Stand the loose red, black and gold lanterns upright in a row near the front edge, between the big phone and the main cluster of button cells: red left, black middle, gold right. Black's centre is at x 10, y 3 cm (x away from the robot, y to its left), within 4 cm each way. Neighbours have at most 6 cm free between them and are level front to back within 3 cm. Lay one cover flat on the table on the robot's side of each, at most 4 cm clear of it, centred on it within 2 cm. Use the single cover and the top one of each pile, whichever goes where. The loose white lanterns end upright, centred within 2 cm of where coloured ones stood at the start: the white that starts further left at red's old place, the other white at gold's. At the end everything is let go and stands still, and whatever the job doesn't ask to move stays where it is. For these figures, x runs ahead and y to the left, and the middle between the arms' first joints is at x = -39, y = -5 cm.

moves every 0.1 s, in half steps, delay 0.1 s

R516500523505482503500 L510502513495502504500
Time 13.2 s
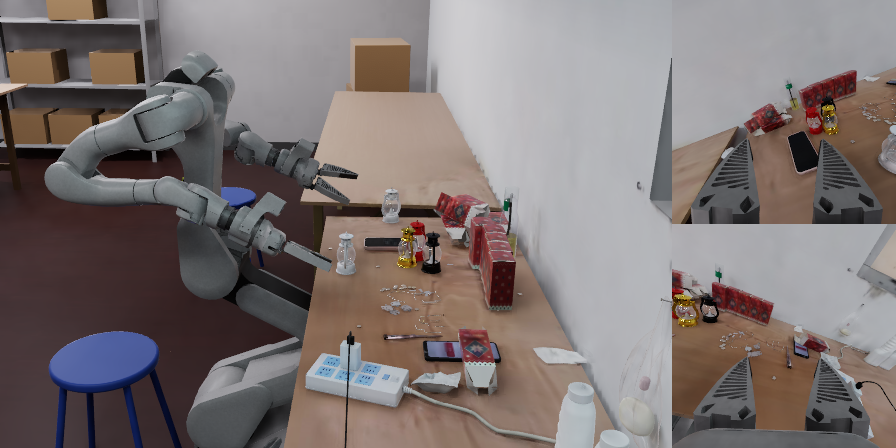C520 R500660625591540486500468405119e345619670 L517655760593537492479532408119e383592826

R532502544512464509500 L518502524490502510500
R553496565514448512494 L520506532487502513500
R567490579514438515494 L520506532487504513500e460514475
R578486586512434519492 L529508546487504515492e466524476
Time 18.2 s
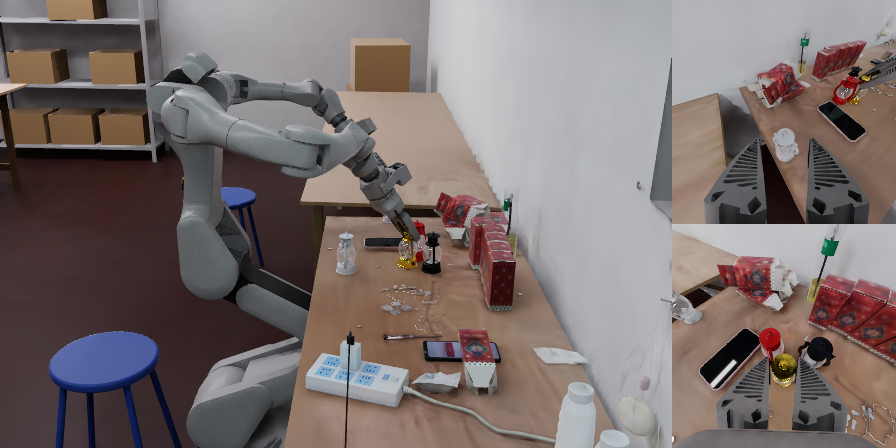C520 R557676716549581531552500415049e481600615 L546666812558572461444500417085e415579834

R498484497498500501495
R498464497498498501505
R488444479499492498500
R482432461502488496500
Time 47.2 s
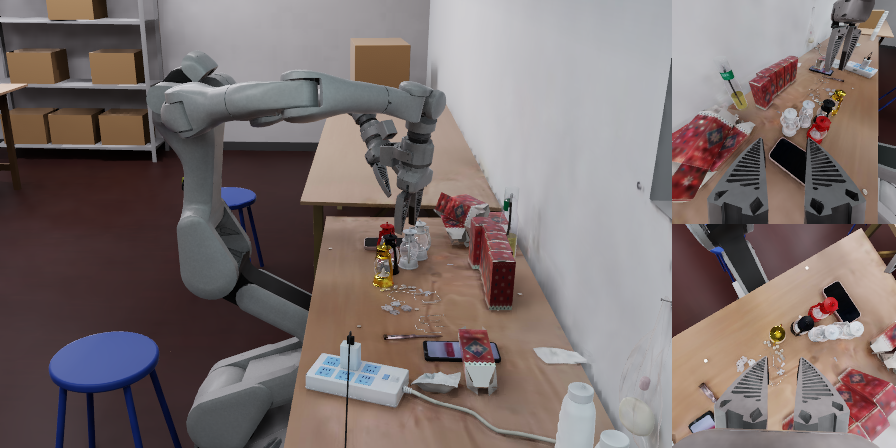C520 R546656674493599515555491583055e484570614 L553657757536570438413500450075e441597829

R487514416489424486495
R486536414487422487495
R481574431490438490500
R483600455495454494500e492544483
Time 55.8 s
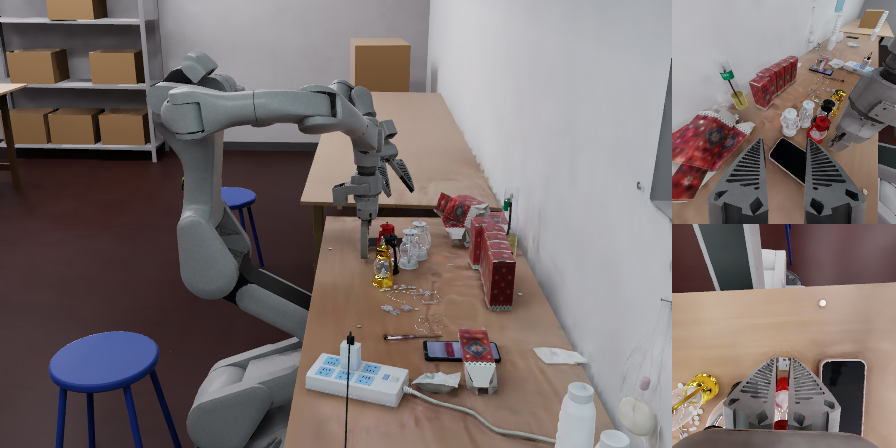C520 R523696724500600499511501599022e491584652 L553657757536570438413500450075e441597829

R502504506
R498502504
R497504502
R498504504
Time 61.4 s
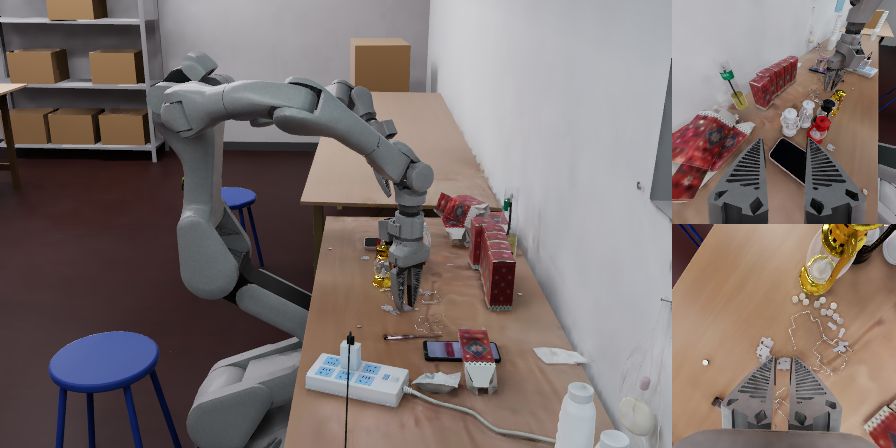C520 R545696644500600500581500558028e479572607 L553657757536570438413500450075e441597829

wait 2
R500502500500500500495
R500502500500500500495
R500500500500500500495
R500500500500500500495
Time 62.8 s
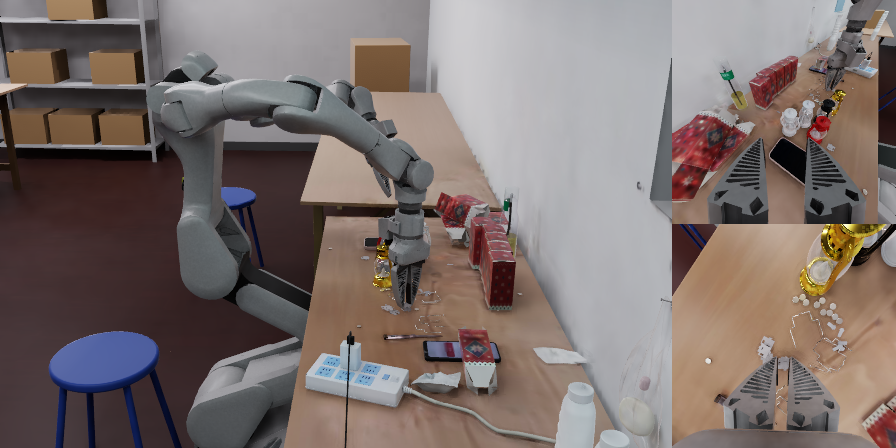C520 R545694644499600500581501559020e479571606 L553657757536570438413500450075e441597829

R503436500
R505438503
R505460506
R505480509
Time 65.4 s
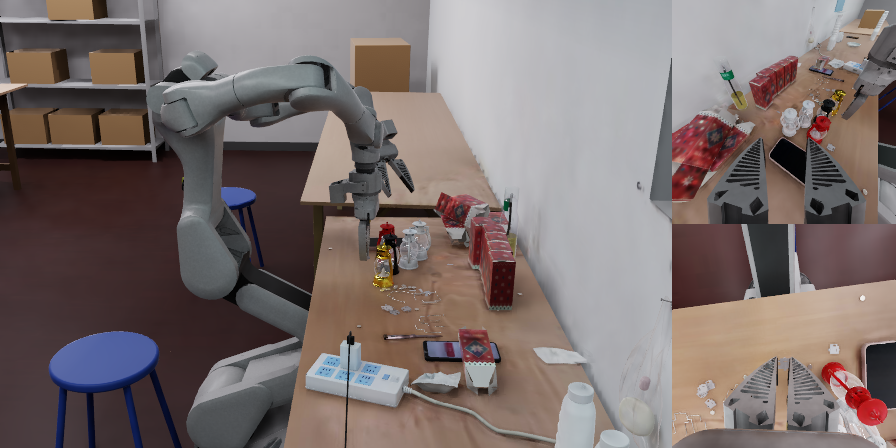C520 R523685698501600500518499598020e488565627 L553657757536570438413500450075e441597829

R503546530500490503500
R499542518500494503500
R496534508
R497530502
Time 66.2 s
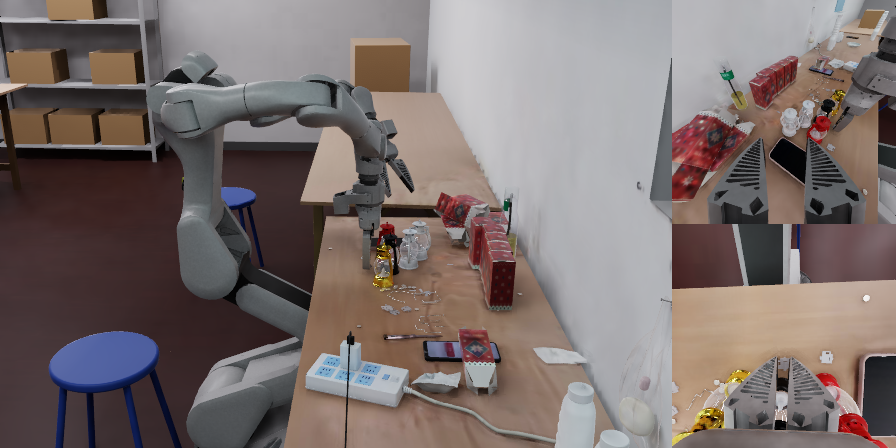C520 R524695705499600501511500599020e491576635 L553657757536570438413500450075e441597829

R501508494
R501508494
R501508494
R499508496
R499506496
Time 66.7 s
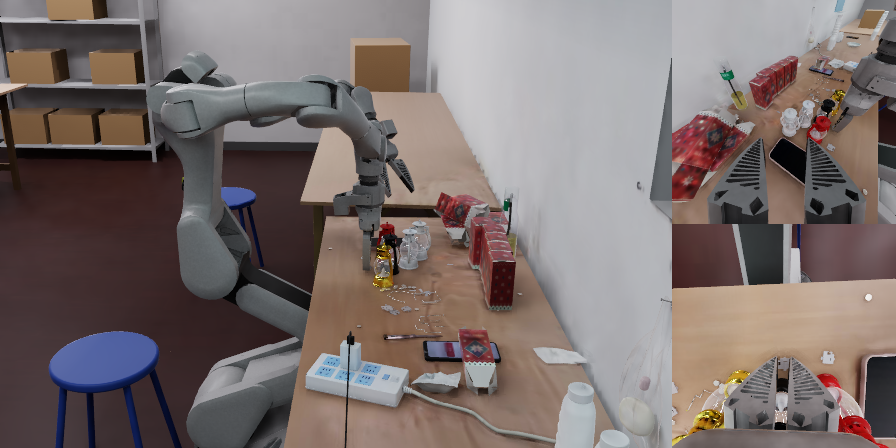C520 R524696704499600500511500599020e491576635 L553657757536570438413500450075e441597829

R500504497
hold
hold
hold
R500500500500500500515
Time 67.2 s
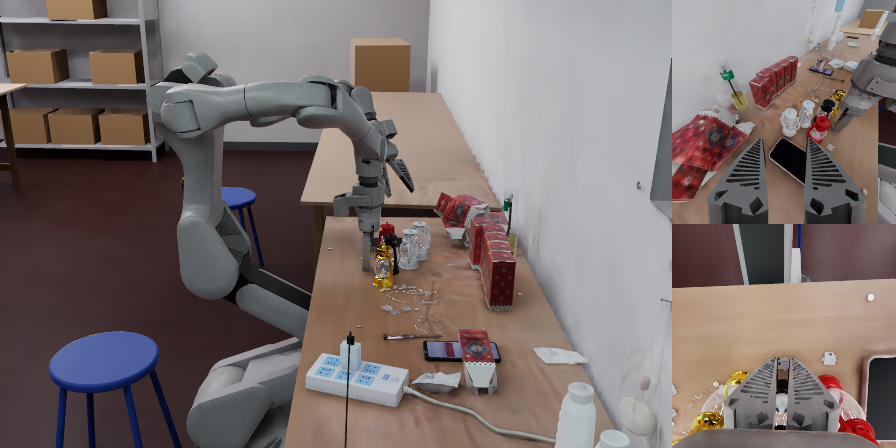C520 R524697704499600500511500599020e491576635 L553657757536570438413500450075e441597829

R500500500500500500515
R500498500500500500509
R500496500
R500480500
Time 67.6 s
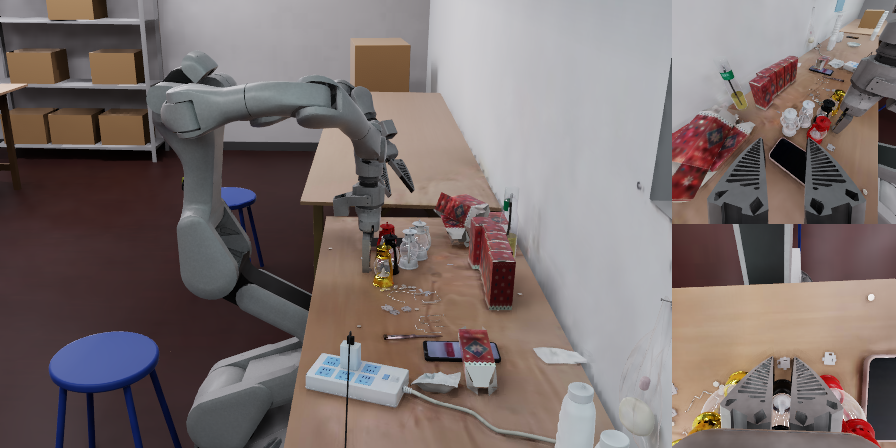C520 R524697704499600500511500599033e491576635 L553657757536570438413500450075e441597829

R499464498
R497444487
R493432475502498499500
R484442434502494499505
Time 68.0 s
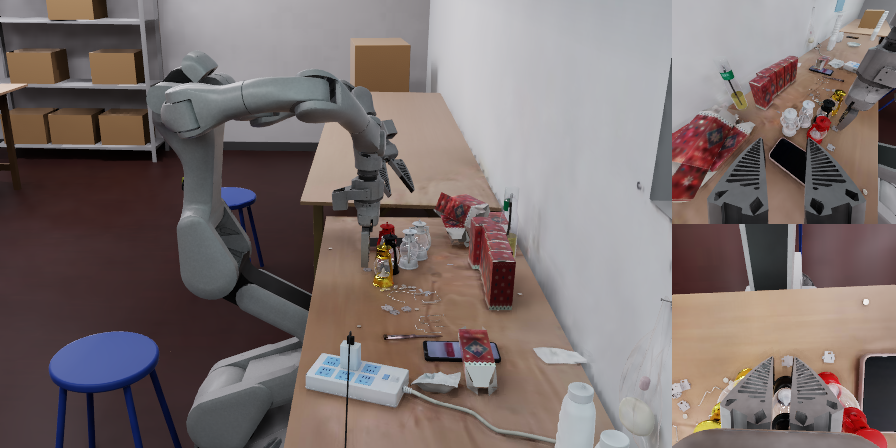C520 R523690701499600500511501599033e489571631 L553657757536570438413500450075e441597829

R472456400502490499505
R477476376500490500506
R484486373502488499505
R510492373502488499506
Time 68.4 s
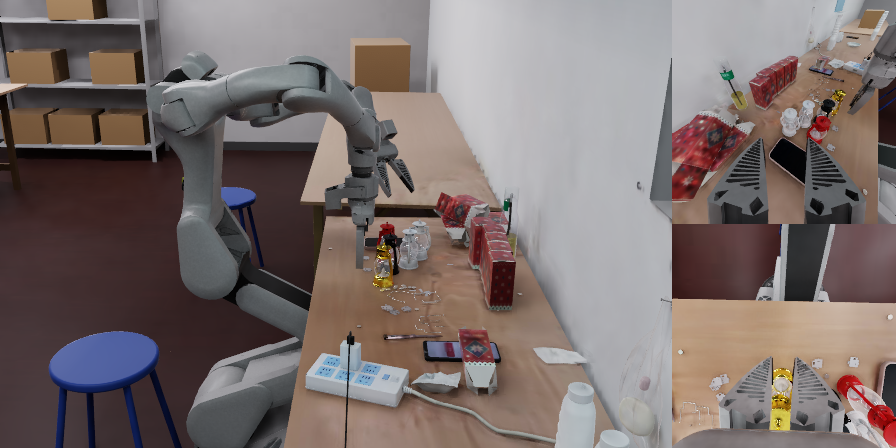C520 R518685681500600499503501600039e483564615 L553657757536570438413500450075e441597829

R529492375501490502505e454522425
R555494386500490500506e471534449
R564500394501490502505
R560498420503492500505
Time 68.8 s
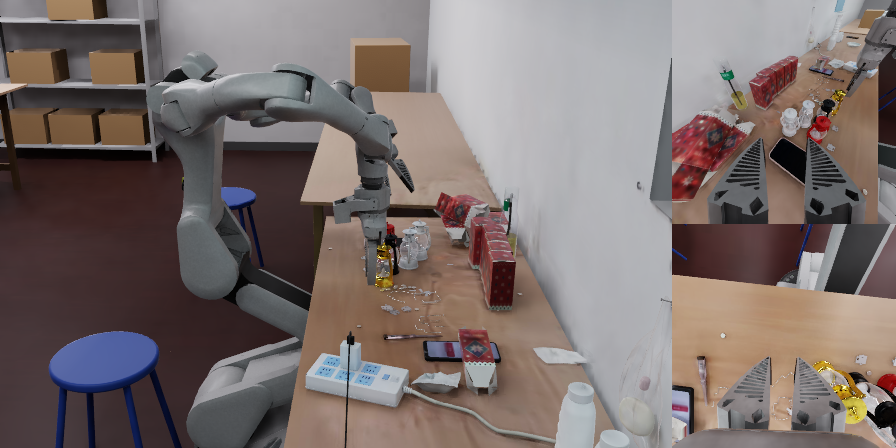C520 R526684656500600499495501600045e476566603 L553657757536570438413500450075e441597829

R550498438501494502500
R538498458
R528498471500496500500
R514502489
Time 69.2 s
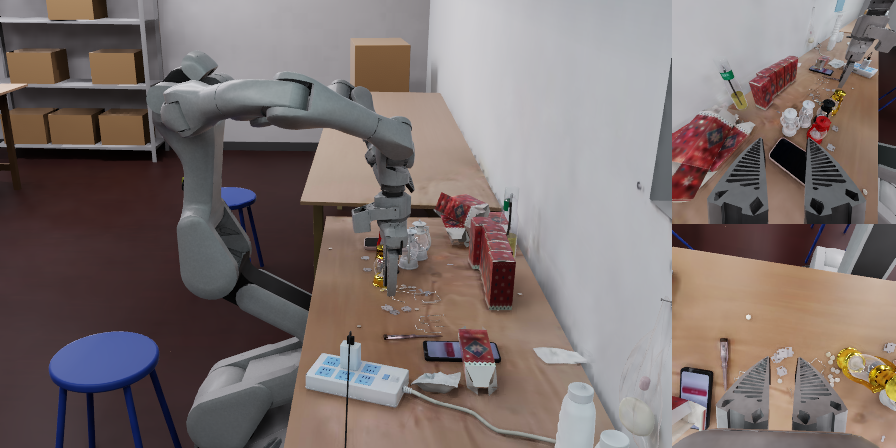C520 R536685643500600499491501600048e477570603 L553657757536570438413500450075e441597829

R503506500
R499502506
R501498507
R502496506
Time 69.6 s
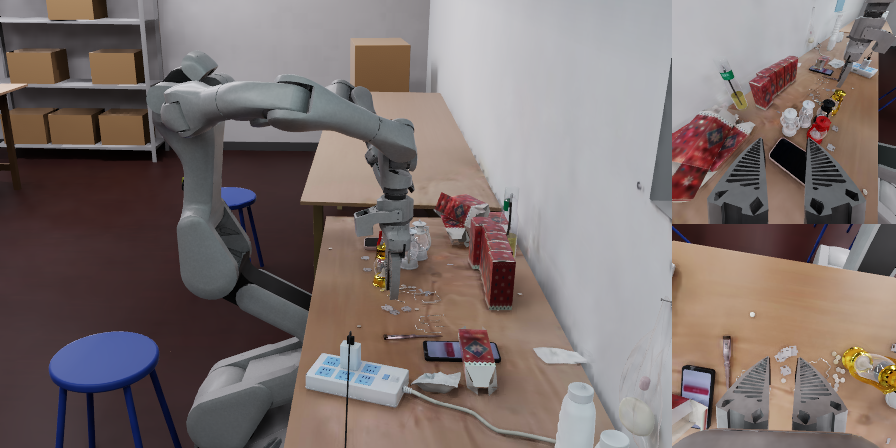C520 R536686641500600499490501600048e477571603 L553657757536570438413500450075e441597829

R502496506
R503496508
R503494508
R501496504
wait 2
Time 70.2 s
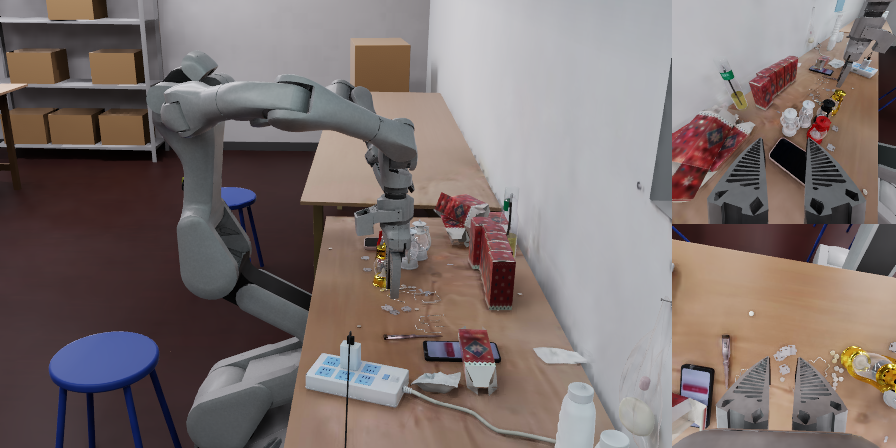C520 R537685642500600499490501600048e477572603 L553657757536570438413500450075e441597829

R493516501501500502495
R487534500500500500495
R488542497500500500495
R493538498500502500495
R496532498500502500495
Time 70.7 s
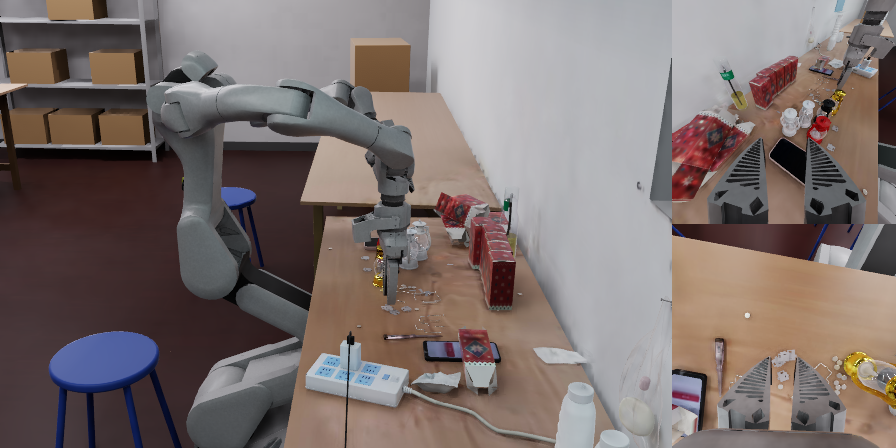C520 R535691642500600500489500599042e477574603 L553657757536570438413500450075e441597829

R499526498500500500495
R499520498500500500495
R500514497500502500495
R503510498500502500495
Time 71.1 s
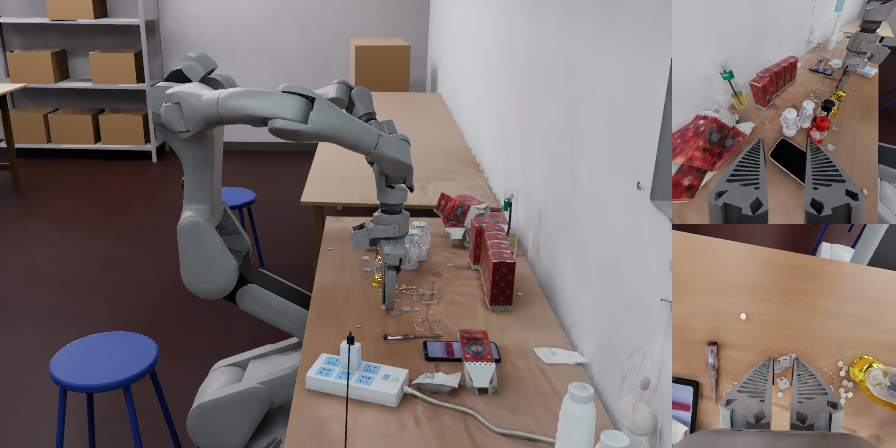C520 R534695642499600500490500599034e477576603 L553657757536570438413500450075e441597829

R503510498499500498495
R502506499499500498495
hold
R503502498
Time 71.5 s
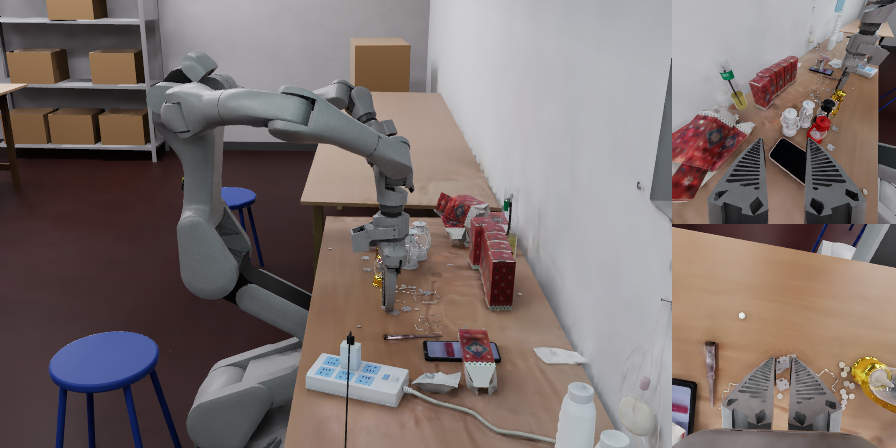C520 R534696642500600500489500599028e477577603 L553657757536570438413500450075e441597829

R502502499
R500502497
hold
hold
hold
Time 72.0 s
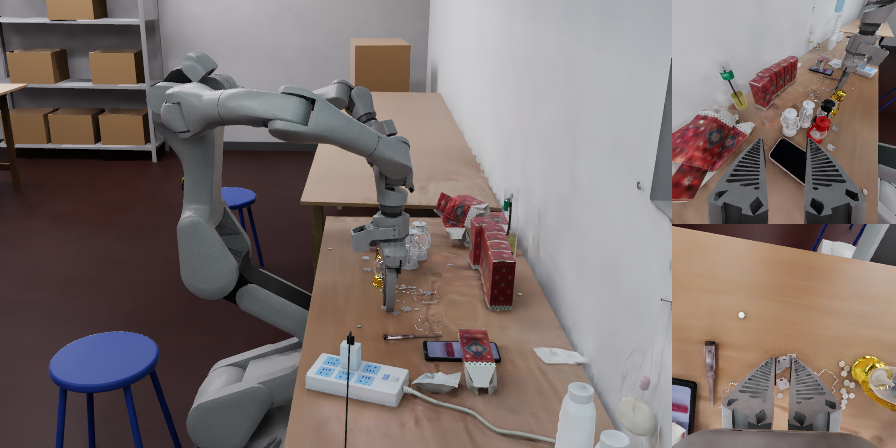C520 R535696642500600500490500599027e477577603 L553657757536570438413500450075e441597829

R499502498
R499504498
R499504498500500500495
R499502498500500500495
R500502500500500500495
R502500499500500500495
R502500499500500500495
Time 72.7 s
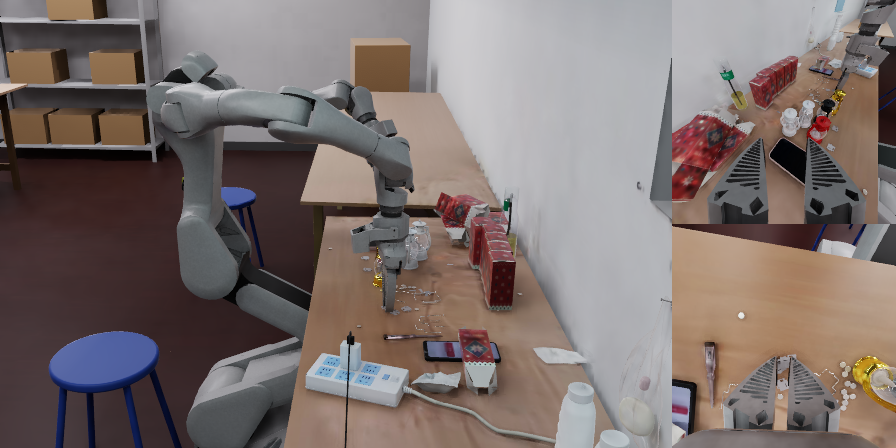C520 R535697642500600500490500600021e477577603 L553657757536570438413500450075e441597829

R500500500500500500495
R500500500500500500495
R500500500500500500495
R500488500500500500509
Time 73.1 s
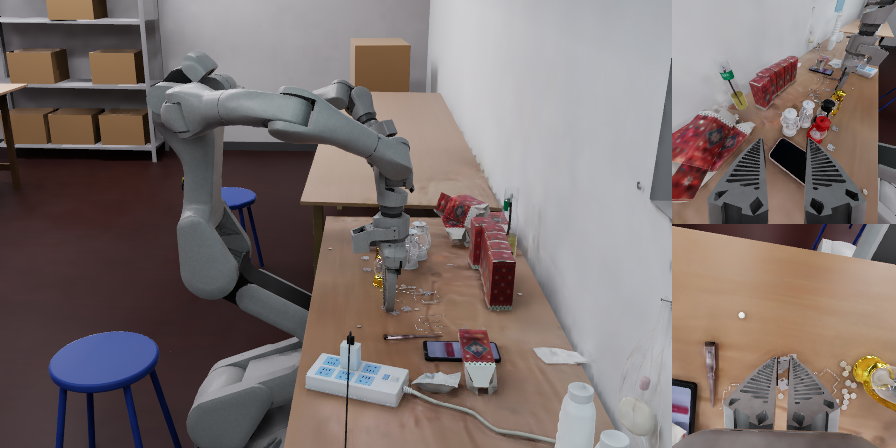C520 R535697642500600500490500600020e477577603 L553657757536570438413500450075e441597829

R500474500
R500452500
R500440500
R502438499
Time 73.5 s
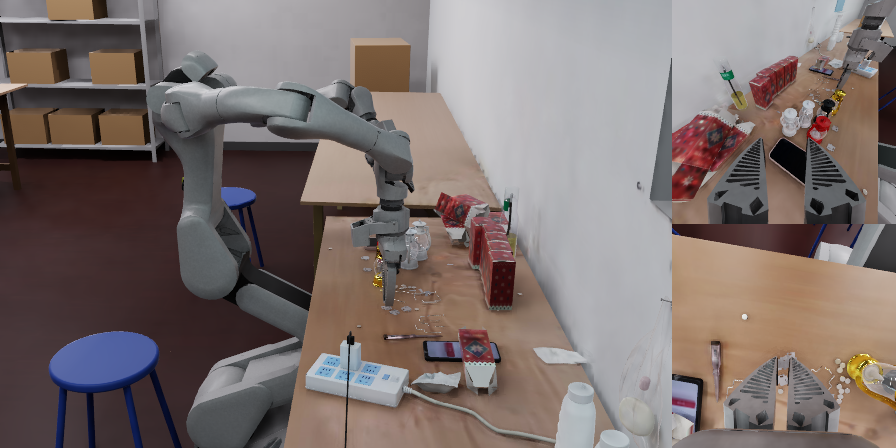C520 R534691642500600500490500600020e477574602 L553657757536570438413500450075e441597829

R503440498
R503462498
R502484499
R499496498
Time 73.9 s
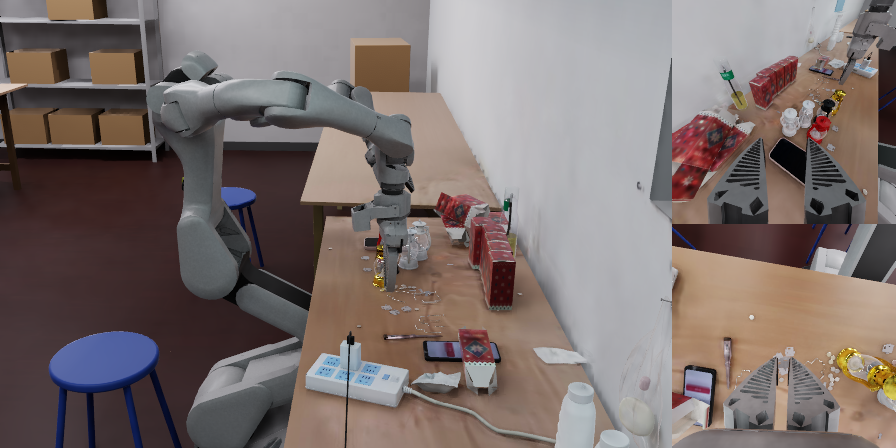C520 R535683642500600500490500600020e476569602 L553657757536570438413500450075e441597829

R499496498
R499496498
R499496498
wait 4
R490502523500502500500
R483504546500506500500
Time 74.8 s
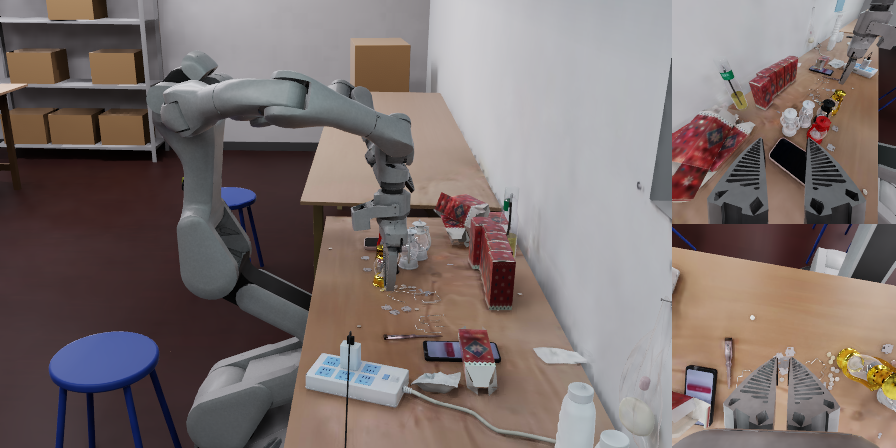C520 R534682643500600500491500600020e476569602 L553657757536570438413500450075e441597829

R478504576502510499500
R470506592502512499500
R463508608499514498500
R460508618499516498500
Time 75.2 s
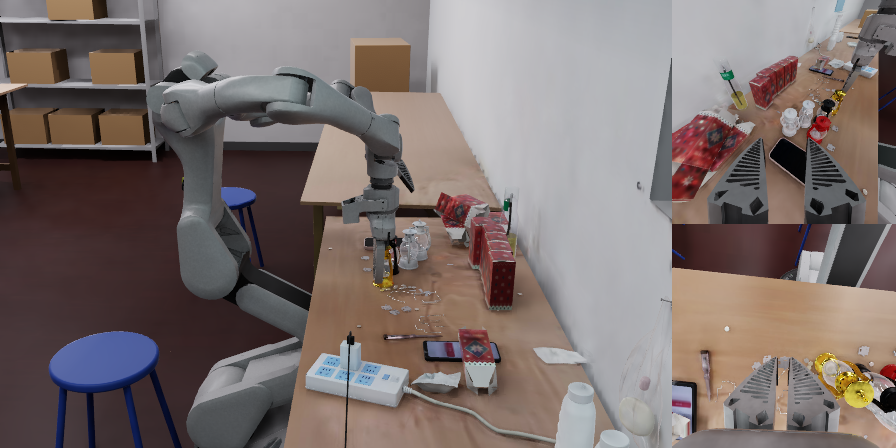C520 R528684658499600501498499600020e477568604 L553657757536570438413500450075e441597829

R464512612499514498500e528514539
R471518602500512497500e526522540
R472534575500510500500
R480538556500506500500
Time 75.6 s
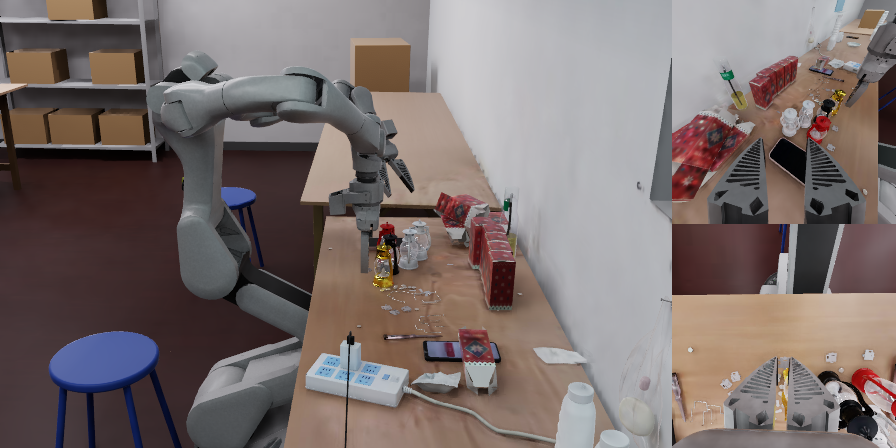C520 R521686678500600500508500600020e482569611 L553657757536570438413500450075e441597829

R489536534
R493534523
R500528513
R503524508
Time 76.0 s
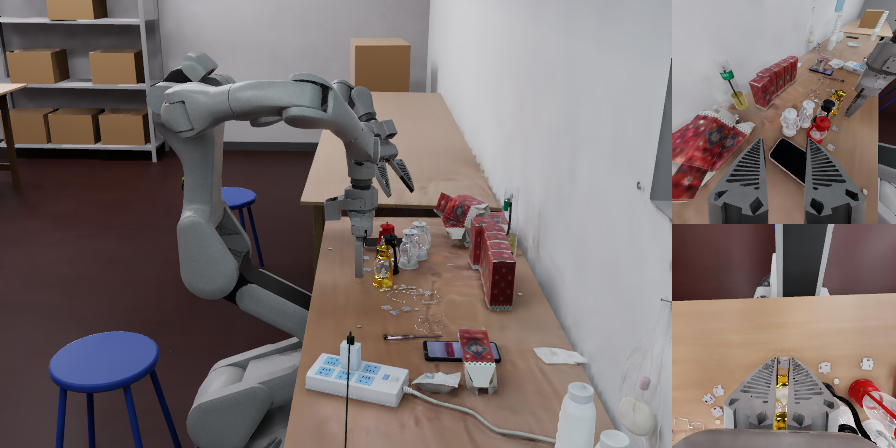C520 R518693684499600500510501599020e484572615 L553657757536570438413500450075e441597829

R502520503
R502516503
R502510503
R504506502
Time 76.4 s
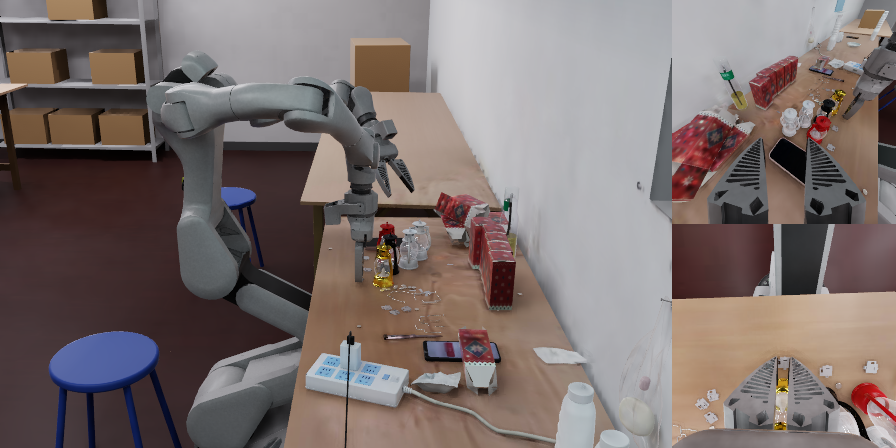C520 R518696684499600500510500599020e485574616 L553657757536570438413500450075e441597829

R504504502
R504504502
R502504503
R502504503
R501504502
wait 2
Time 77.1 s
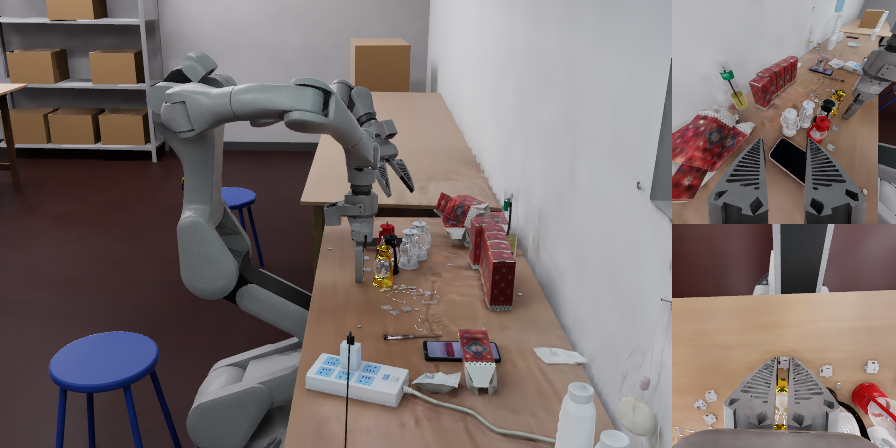C520 R518696684500600500510500599020e485575616 L553657757536570438413500450075e441597829

R501500502500502500515
R501500502500502500515
R500498500500500500509
R498496501
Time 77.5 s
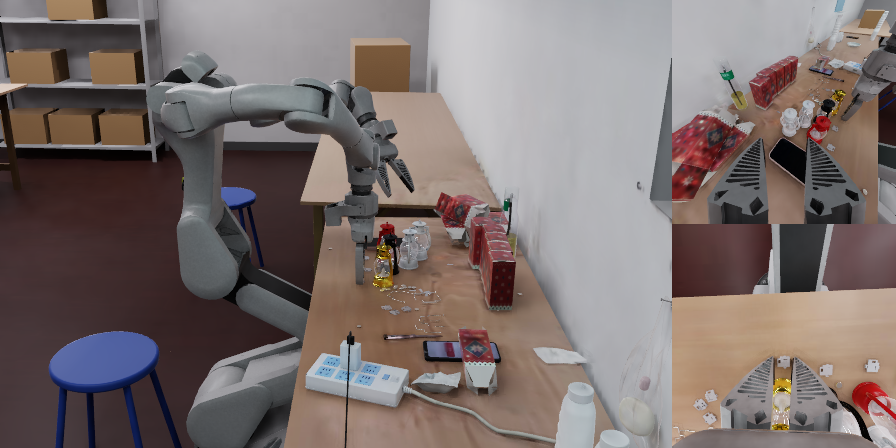C520 R519697684500600500511500599033e485575616 L553657757536570438413500450075e441597829

R498480501
R500464500
R502436499
R499418498
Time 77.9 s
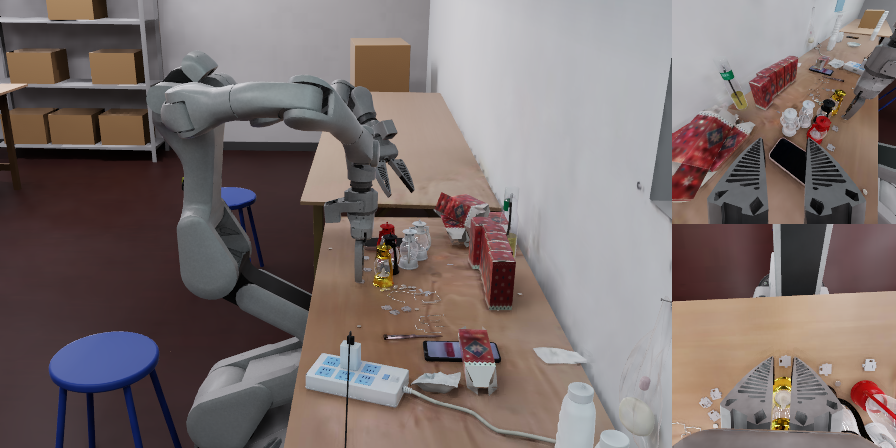C520 R518693684499600499511501599033e484572615 L553657757536570438413500450075e441597829

R479402483
R460392465
R459402464
R467418467e454432460
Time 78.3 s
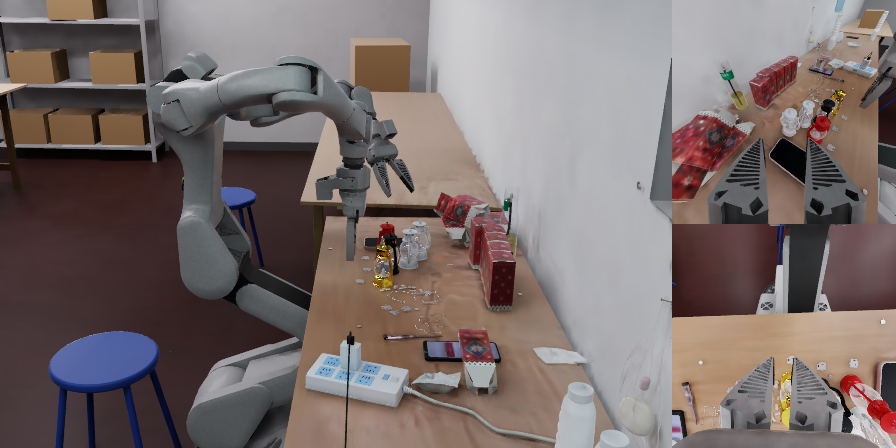C520 R511675679499600499511501599033e479562608 L553657757536570438413500450075e441597829

R476440476e463440476
R485454481
R493474491
R498488497
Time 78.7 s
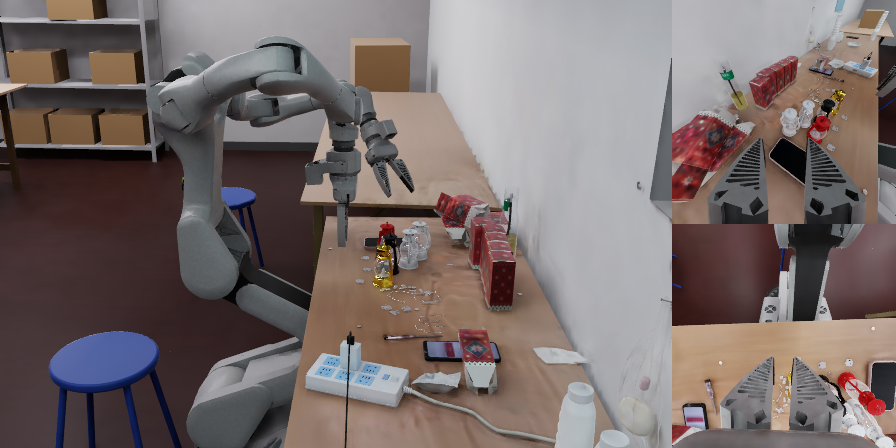C520 R507665675500600500511500599033e473553603 L553657757536570438413500450075e441597829

R499496498
R499498498
R499496498
R499496498
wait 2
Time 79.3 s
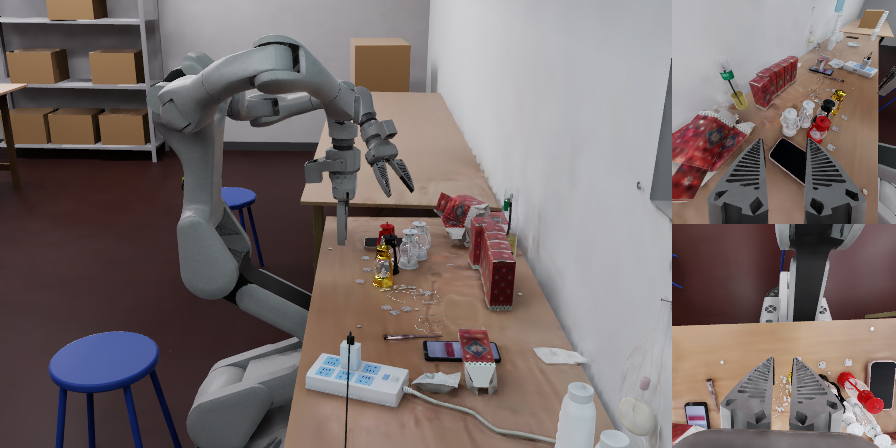C520 R506664674500600500511500599033e472552602 L553657757536570438413500450075e441597829

hold
hold
hold
hold
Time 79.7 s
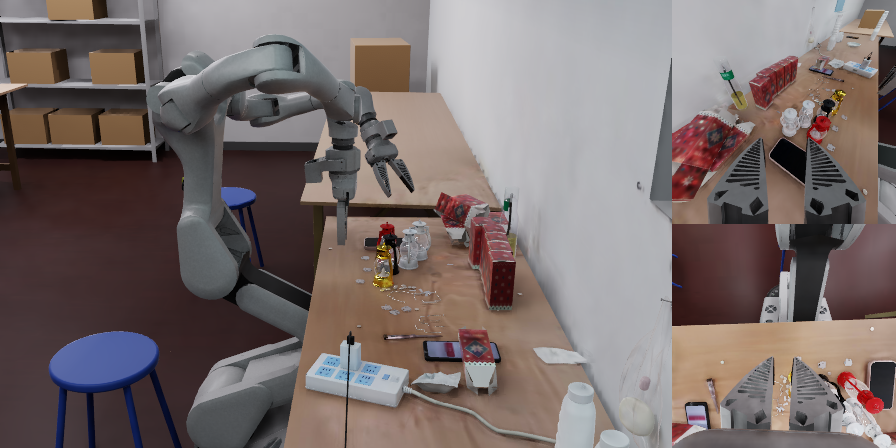C520 R506664674500600500511500599033e472552602 L553657757536570438413500450075e441597829

hold
hold
hold
hold
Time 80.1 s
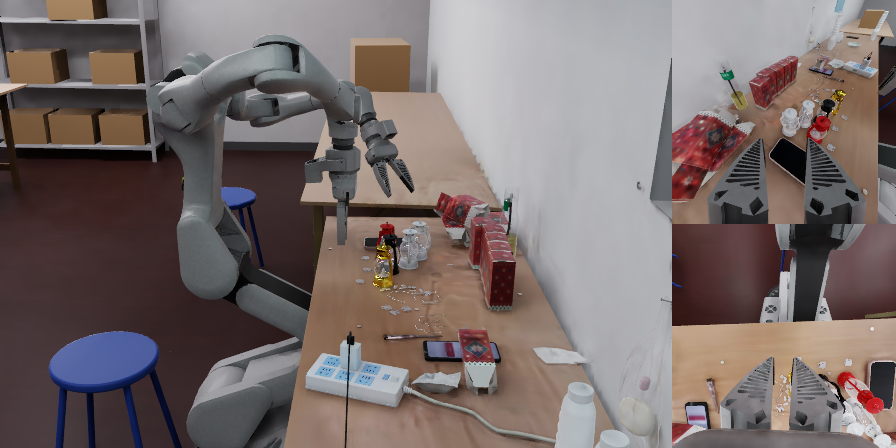C520 R506664674500600500511500599033e472552602 L553657757536570438413500450075e441597829

hold
hold
hold
hold
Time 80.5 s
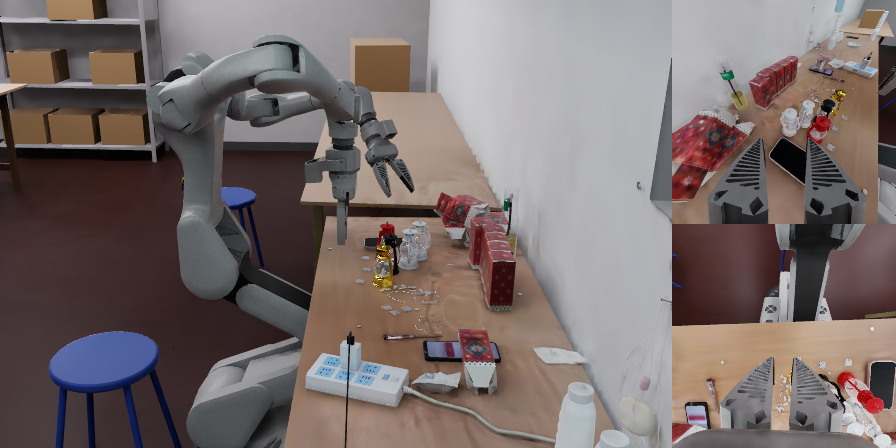C520 R506664674500600500511500599033e472552602 L553657757536570438413500450075e441597829

done
